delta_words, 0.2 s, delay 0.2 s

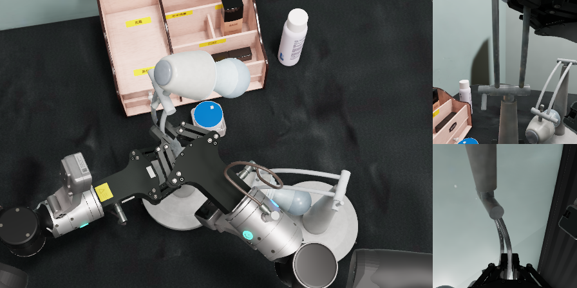R -72 663 266, -73 -25 64, -65 -5 -76, 7. L -59 846 282, 88 13 46, 46 1 -89, 30. Camera 1003, 0 94 35, 100 0 0

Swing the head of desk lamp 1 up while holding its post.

R right 9 down 3 near 18 ccw 1 open 52 L left 13 up 1 near 9 tipaway 0 open 24
